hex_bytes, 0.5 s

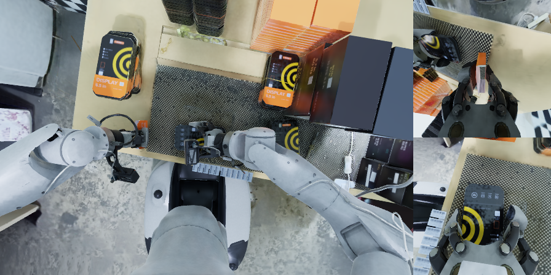R -46 703 -81, -77 64 3, -1 -7 100, 98. L -200 664 -71, 37 93 -2, -93 37 3, 14. Camera 717, 0 99 -11, 100 0 0

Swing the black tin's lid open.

7C58057D07926E38902407B89DD82738D7F37F3EA3
